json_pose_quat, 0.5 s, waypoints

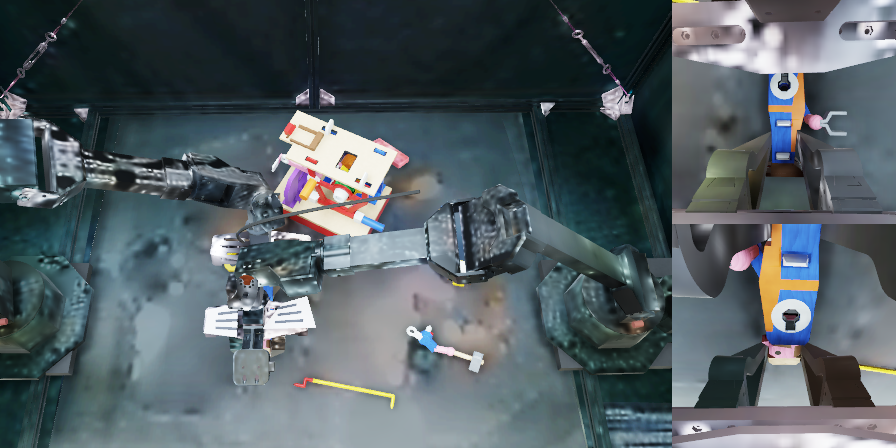R -61 87 21, -32 1 -95, 1 -100 -2, 28. L 41 82 35, -31 0 -95, 0 100 0, 22. Camera -313 -21 961, 45 -1 -89, -1 -100 1
{"right": {"position": [-0.061, 0.087, 0.021], "rotation": [0.007, -0.987, -0.007, 0.160], "gripper": 0.028}, "left": {"position": [0.041, 0.082, 0.035], "rotation": [0.159, 0.000, -0.987, 0.000], "gripper": 0.022}}

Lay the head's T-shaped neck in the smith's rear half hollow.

{"right": {"position": [-0.062, 0.086, 0.015], "rotation": [0.003, -0.992, -0.007, 0.127], "gripper": 0.000}, "left": {"position": [0.041, 0.081, 0.035], "rotation": [0.159, -0.002, -0.987, 0.001], "gripper": 0.000}}
